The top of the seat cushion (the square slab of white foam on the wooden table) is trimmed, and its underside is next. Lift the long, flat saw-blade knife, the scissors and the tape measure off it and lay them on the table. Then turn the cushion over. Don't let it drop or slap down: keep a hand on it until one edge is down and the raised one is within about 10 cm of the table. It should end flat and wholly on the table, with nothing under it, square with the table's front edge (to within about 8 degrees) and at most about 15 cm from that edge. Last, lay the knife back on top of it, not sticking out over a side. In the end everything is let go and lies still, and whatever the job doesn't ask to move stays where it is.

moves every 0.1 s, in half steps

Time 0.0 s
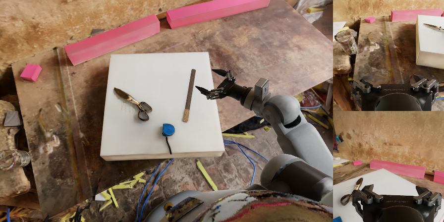C563 R530666374429528565567501574102e625672250 L405703260480558579597498526102e479652132

R497508501496506498500
R496516500490512497500
R488522496484520496491e505498512
R486524497482524496491e532472530
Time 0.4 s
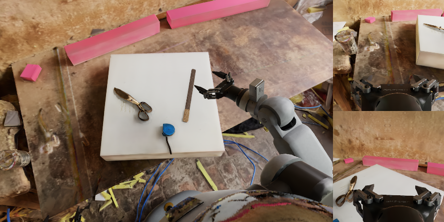C563 R531670375438535571576505564098e625671252 L405703260480558579597498526102e479652132

R480530490481522493487
R482534491479524492492
R480532490479524492489e536464589
R479530492482522491493e516482598
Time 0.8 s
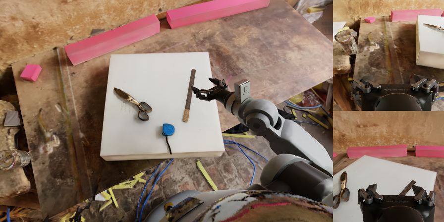C563 R529678375456549575588509546085e631666266 L405703260480558579597498526102e479652132

R480530495481522493489
R479528496480524495492
R479524498482524496489e457528599
R479526498482524496493e455518603
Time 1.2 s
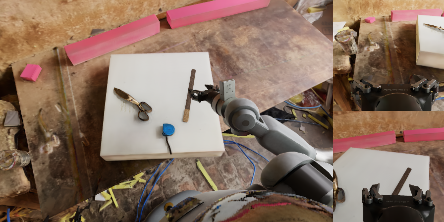C563 R527684374473562573596510527073e625669285 L405703260480558579597498526102e479652132

R484530501481524493490
R482530500481524493493
R479530501480526495489e519302716
R496528509481526488492e508228730
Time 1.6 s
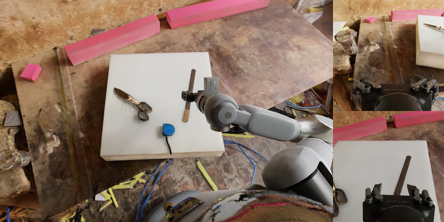C563 R520690372484573567599511512061e620659311 L405703260480558579597498526102e479652132

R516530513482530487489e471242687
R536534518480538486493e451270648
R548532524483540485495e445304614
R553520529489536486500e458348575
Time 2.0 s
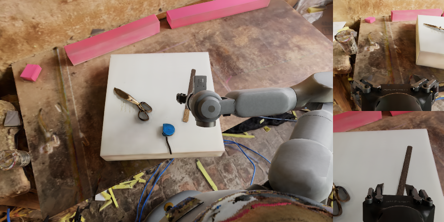C563 R519696371493580560600508501053e614633333 L405703260480558579597498526102e479652132

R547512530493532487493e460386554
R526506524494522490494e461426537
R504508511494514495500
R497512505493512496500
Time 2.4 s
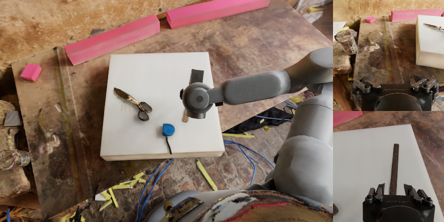C563 R523699373507584554599501484047e607618341 L405703260480558579597498526102e479652132

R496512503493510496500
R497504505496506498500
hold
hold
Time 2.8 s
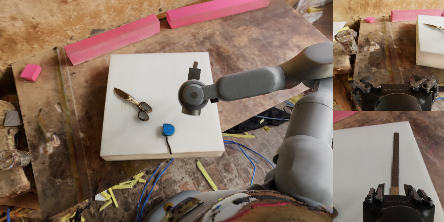C563 R522699374509585553598500482047e604616343 L405703260480558579597498526102e479652132

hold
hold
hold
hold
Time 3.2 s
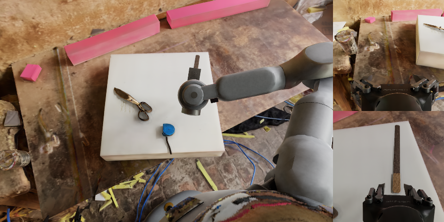C563 R522699374509585553598500482047e604616343 L405703260480558579597498526102e479652132

hold
hold
R504504513503500499500
R508508529
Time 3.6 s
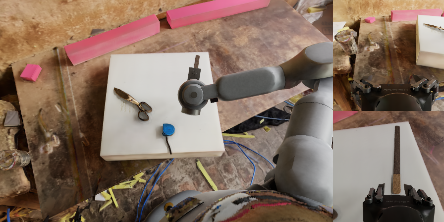C563 R523700376509584553598501482047e604616343 L405703260480558579597498526102e479652132

R516512548505500498500
R520514562508502497500e505482498
R523516565508502497500e503480499
R522512567508502497500
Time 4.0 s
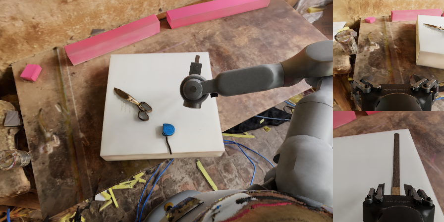C563 R526703387510581557598500482047e605614342 L405703260480558579597498526102e479652132

R522514567508502497500
R522516567507502499500
R521526557
R520530546504502497500
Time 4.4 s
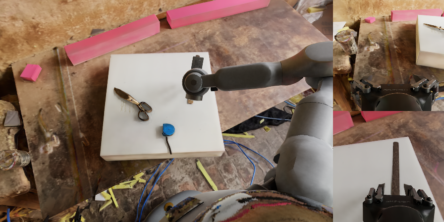C563 R529706399511579560598501481047e605615342 L405703260480558579597498526102e479652132

R516528535
R508524524e490496506
R505522521e491494504
R504518515
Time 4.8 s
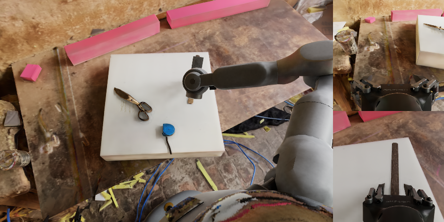C563 R530711404512578561598500481047e604615343 L405703260480558579597498526102e479652132

R504514511
R504514509
R503514508
R503514508
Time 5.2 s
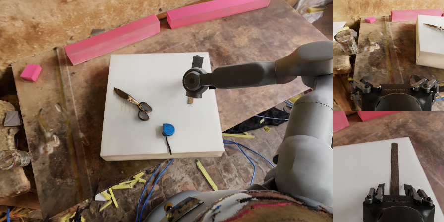C563 R531713406512578561598500480047e603616343 L405703260480558579597498526102e479652132

R502510505
R502508505
R501508503
R502506501500498500460
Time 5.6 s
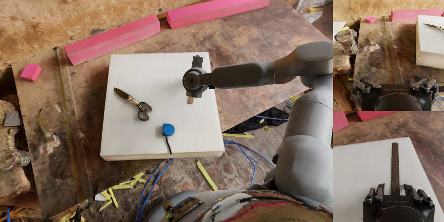C563 R531714407512578561598501480042e602616344 L405703260480558579597498526102e479652132

R500504500500498500460e497492501
R504506497498500499464e496492503
R504506496498500499479
R504504497498500499479
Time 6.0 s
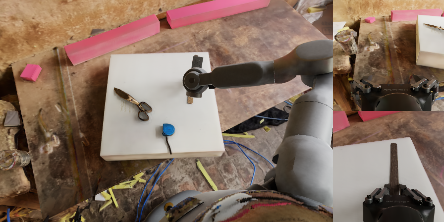C563 R531714408511578561598501481022e602615344 L405703260480558579597498526102e479652132

R504504497498500499479
R504504497
R504504497
R502502496
R501502498
hold
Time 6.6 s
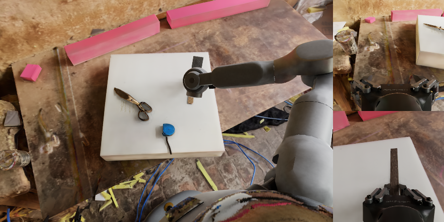C563 R531714407511578561598501481022e603615343 L405703260480558579597498526102e479652132

R508478502
R514452507
R537426525502492501490
R549410545505484503490
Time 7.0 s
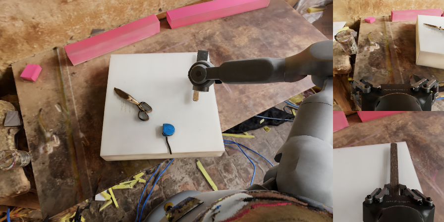C563 R537707409510580560599498485022e609612339 L405703260480558579597498526102e479652132

R560426550505486503490
R554446545504486504490
R555468543505486503490
R560480546504488502490
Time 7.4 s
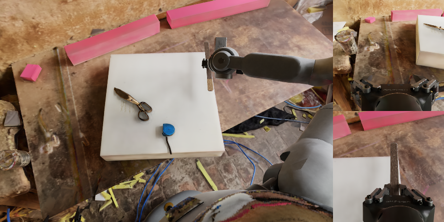C563 R549699416502579561600500496022e622611329 L405703260480558579597498526102e479652132

R559496543502488501490
R562502547504490500490e533516465
R559516543504490500490e526518471
R556526539504490502490
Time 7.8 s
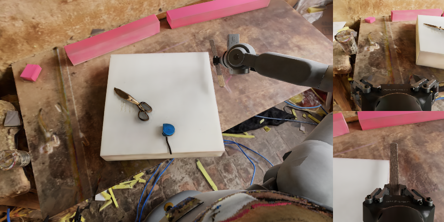C563 R560703423496579561600500505022e628613323 L405703260480558579597498526102e479652132

R552536535502490501490
R548542533503488499490
R538550528503488499490
R533556523501488498490
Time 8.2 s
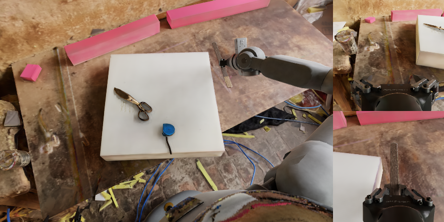C563 R568713428491579561599501514022e630614322 L405703260480558579597498526102e479652132

R525558521501488498490
R523558521503488499490
R521556520503492499490
R520550519
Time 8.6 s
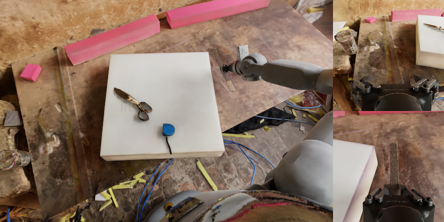C563 R573726430487579560598501520022e627616324 L405703260480558579597498526102e479652132

R512534517
R508526515e492518507
R506520514e493518505
R503516513
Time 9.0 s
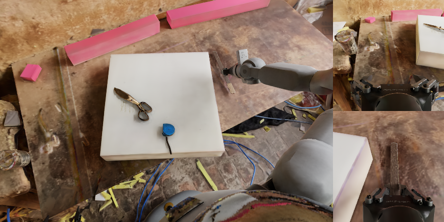C563 R575733431488579560598500520022e625618326 L405703260480558579597498526102e479652132

R500508513
R498506513
R499506511
R499506511
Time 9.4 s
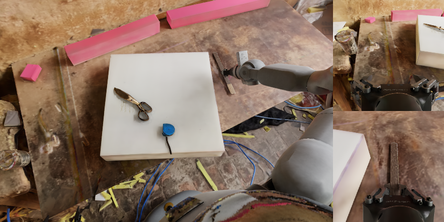C563 R576736432488579560598500520022e624619328 L405703260480558579597498526102e479652132

R497502510
R496500509
R492502507
R492500507502498501522
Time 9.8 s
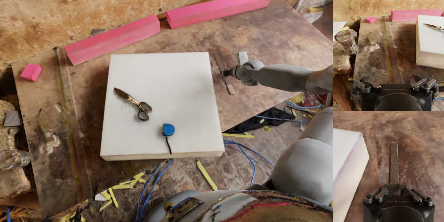C563 R577737433487579560598500520023e623620328 L405703260480558579597498526102e479652132

R493498505502498501522
R494498504502498501519
R493498501502498501506
R493498501
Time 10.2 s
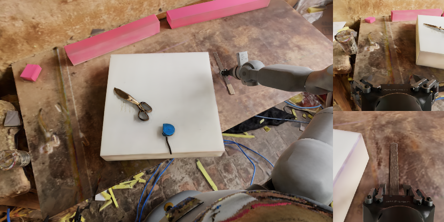C563 R577737433487578561598500520043e623620328 L405703260480558579597498526102e479652132

R493498501
R493498501
R495498502
R495498502
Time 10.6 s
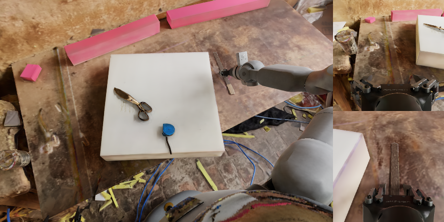C563 R576737433487578561598500521043e623620328 L405703260480558579597498526102e479652132

hold
hold
hold
hold
R502476501
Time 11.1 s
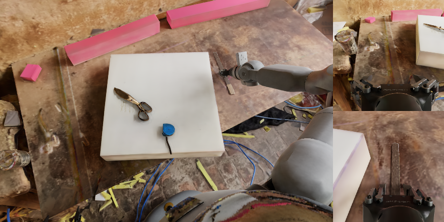C563 R576737433487578561598500521043e624620328 L405703260480558579597498526102e479652132

R502454501
R500420504
R498402504
R496392507
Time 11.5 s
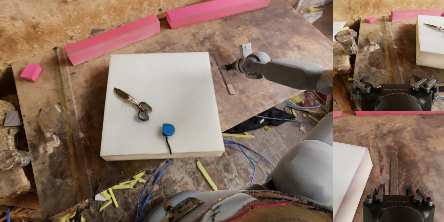C563 R576722433487579560598500521043e629616323 L405703260480558579597498526102e479652132

R497392505
R497392505502500501505
R497392505502500501505
R496392504502500501505
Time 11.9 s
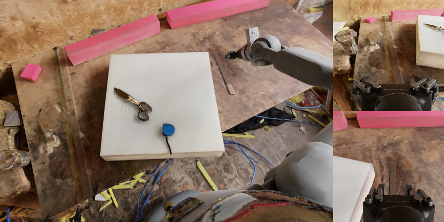C563 R576702433488579560598499521047e633614317 L405703260480558579597498526102e479652132

R496392504
R496432504
R498474504
hold
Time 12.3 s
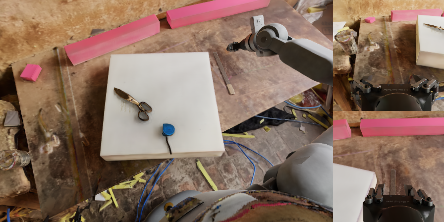C563 R575691434487578561598499522048e634613315 L405703260480558579597498526102e479652132

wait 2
R477502497499498502500e496500507
R405504488498486504500e478496529
R311504470500470504500e454492560
R235504439500458504500e431486584
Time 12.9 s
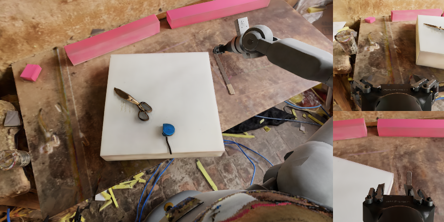C563 R551692430478578558594502533048e629612322 L405703260480558579597498526102e479652132

R195508394496448503500e407478596
R309504422497466501500e438484561
R320506399497466501500e428478558
R292516353496458496500e400466571
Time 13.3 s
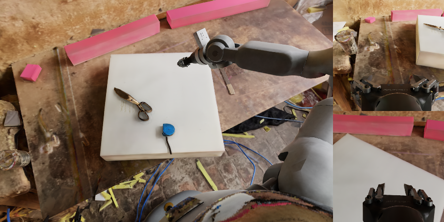C563 R507694410463580548582503557048e614608336 L405703260480558579597498526102e479652132

R331510373495462497500e419474554
R370510372498466495500e421472541
R375522348497466492500e402464545
R363524308496458489500e385456545
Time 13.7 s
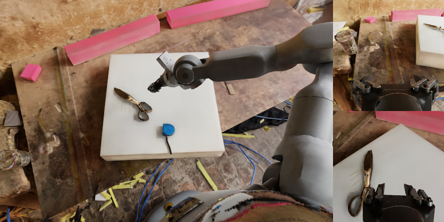C563 R477697379456583535565502576048e596602346 L405703260480558579597498526102e479652132

R422524356499468488500e411464527
R461516413499480493500e446478513
R488506467499492497500e480490504
R496500494
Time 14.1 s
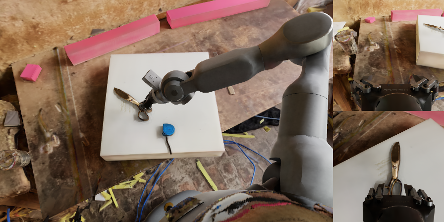C563 R469700364455585529555500584048e585598349 L405703260480558579597498526102e479652132

hold
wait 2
R492510507
R487524513
R483540521
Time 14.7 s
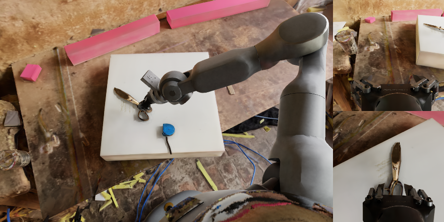C563 R467703365455585529555501584048e582599350 L405703260480558579597498526102e479652132

R481544520
R485538517
R486530515
R489526513e475504505
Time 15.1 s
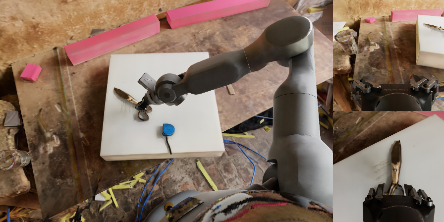C563 R464710368455585529555501584048e577602352 L405703260480558579597498526102e479652132

R490522511e478502504
R493518510
R493514510
R495514506
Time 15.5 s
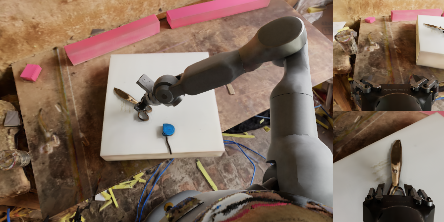C563 R462713369455585529555501584048e574603352 L405703260480558579597498526102e479652132

R495514506
R496510504
R497506505
R497508505
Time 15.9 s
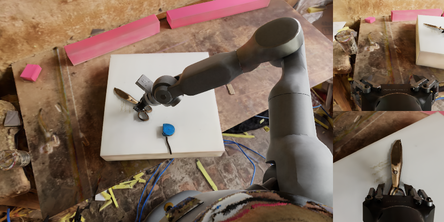C563 R461714370455585529555501584048e573604352 L405703260480558579597498526102e479652132

R500508504500500500460
R501506503500502500460
R504508500501502498462
R507512495499500497480
